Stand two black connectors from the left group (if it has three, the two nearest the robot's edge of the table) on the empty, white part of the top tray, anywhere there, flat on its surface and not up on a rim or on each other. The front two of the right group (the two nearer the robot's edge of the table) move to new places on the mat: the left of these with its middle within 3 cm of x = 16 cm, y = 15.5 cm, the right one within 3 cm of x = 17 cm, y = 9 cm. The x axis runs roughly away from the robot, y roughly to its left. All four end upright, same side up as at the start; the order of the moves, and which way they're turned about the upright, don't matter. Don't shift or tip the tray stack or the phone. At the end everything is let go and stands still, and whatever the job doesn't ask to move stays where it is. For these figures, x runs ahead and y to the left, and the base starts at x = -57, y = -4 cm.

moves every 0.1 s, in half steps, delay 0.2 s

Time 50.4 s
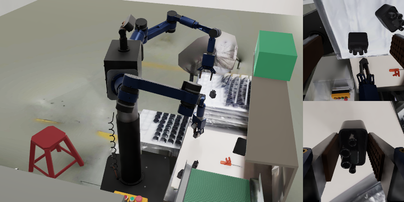C535 R575823621502597525444481580030 L595765701488596473591500459070 E500545

R506528502
R504526502
R502518502
R500512502
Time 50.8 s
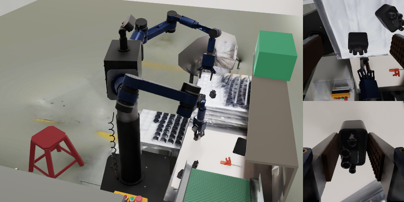C535 R576829621502597524444481580030 L595765701488596473591500459070 E500545

R500508500
R500504500500500500523
R498502500500500500523
R498500500500500500517
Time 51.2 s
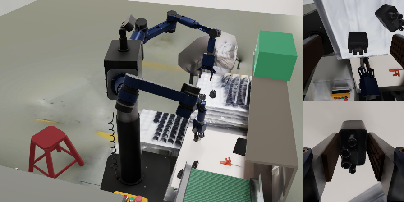C535 R577831621502597524444481580032 L595765701488596473591500459070 E500545

hold
hold
hold
hold
